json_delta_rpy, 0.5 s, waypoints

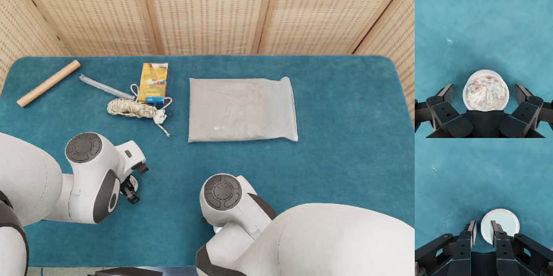R 261 4 24, -2 -2 -100, -71 -71 3, 22. L 316 290 16, 0 0 -100, -71 -71 0, 85. Camera 164 23 869, 37 6 -93, 15 -99 0

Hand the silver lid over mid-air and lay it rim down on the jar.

{"right": {"position": {"x": 0.0, "y": 0.0, "z": -4.0}, "rotation": {"roll": 0.0, "pitch": 0.0, "yaw": -0.1}}, "left": {"position": {"x": -0.3, "y": -0.8, "z": -0.7}, "rotation": {"roll": -0.2, "pitch": 0.0, "yaw": 0.0}}}
